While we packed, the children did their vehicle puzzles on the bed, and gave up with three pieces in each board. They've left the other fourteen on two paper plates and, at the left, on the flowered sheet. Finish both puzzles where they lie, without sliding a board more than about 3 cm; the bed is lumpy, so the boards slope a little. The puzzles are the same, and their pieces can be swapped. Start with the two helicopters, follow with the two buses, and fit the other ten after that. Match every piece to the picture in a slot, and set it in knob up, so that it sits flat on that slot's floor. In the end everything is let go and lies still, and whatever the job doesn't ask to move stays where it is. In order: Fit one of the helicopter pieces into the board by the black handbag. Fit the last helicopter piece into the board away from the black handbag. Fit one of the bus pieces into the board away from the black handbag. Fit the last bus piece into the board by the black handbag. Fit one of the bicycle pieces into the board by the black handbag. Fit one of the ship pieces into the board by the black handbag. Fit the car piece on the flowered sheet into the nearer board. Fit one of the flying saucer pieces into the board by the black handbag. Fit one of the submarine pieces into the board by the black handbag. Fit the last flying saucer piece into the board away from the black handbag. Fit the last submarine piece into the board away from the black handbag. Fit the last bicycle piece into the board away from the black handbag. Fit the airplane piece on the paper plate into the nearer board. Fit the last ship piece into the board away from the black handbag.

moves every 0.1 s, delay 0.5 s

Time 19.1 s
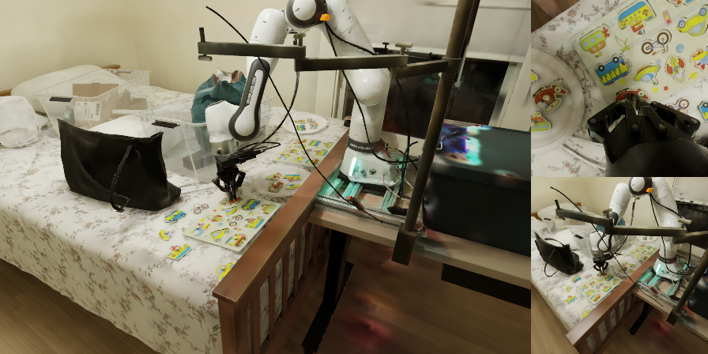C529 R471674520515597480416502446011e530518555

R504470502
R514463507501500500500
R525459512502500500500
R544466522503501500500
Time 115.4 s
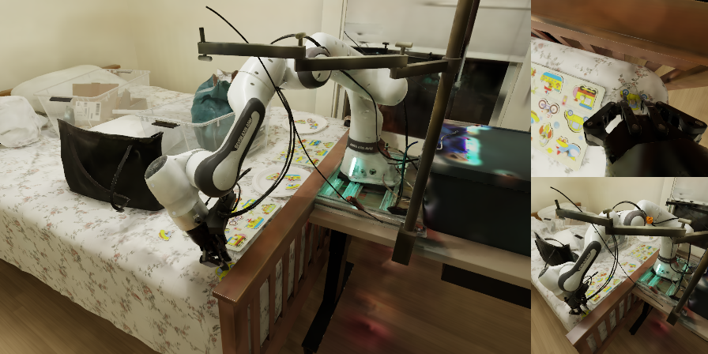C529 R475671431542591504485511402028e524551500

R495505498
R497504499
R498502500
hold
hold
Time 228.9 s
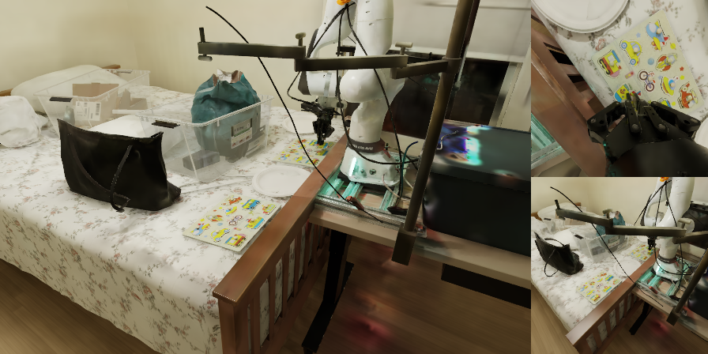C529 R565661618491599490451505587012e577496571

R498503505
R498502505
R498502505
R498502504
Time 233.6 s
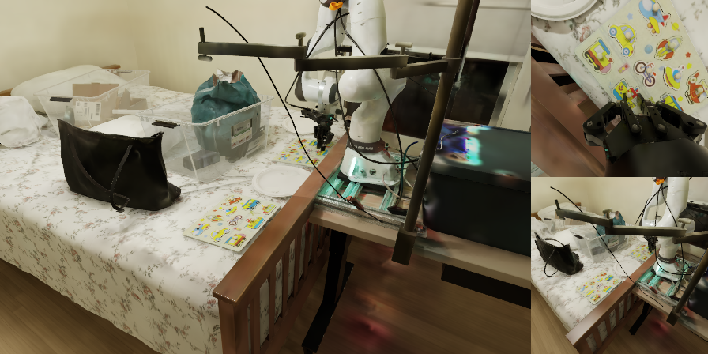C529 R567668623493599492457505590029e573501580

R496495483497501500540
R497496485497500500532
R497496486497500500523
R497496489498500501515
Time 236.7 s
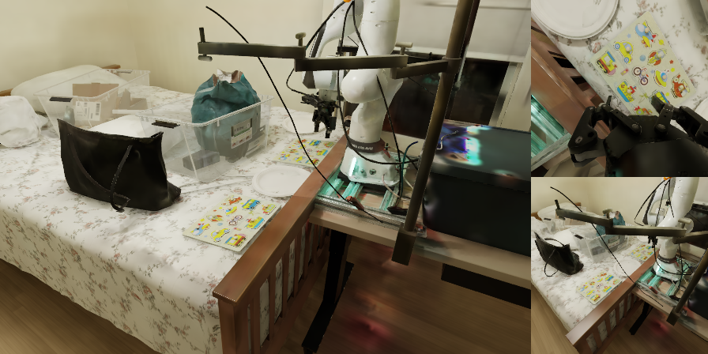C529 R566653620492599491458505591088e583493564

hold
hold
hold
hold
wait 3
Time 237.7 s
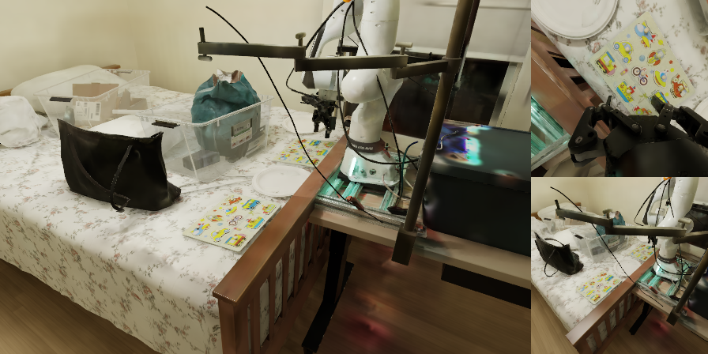C529 R565653621491599491458505591088e582493565

done
